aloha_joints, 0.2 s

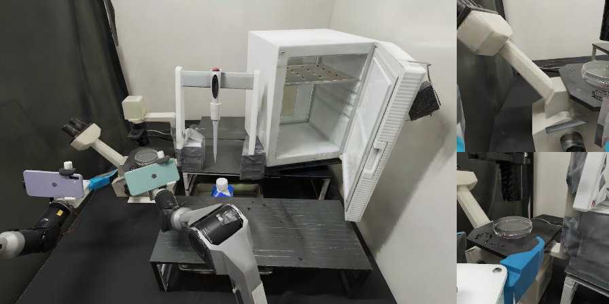R joints 44 112 -66 23 -41 118, 537 75 53, 92 38 -7, 38 -92 4, 105. L joints 7 88 -35 2 -49 137, 524 274 68, 100 -5 -4, -5 -100 -7, 116. Camera -171 -187 599, 83 -3 -56, -4 -100 0
[0.122, 1.540, -0.611, 0.042, -0.853, 2.398, 1.00, 0.760, 1.962, -1.145, 0.396, -0.721, 2.065, 0.90]

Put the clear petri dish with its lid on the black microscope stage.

[0.122, 1.540, -0.611, 0.042, -0.853, 2.398, 1.00, 0.764, 1.945, -1.145, 0.390, -0.754, 2.080, 0.90]
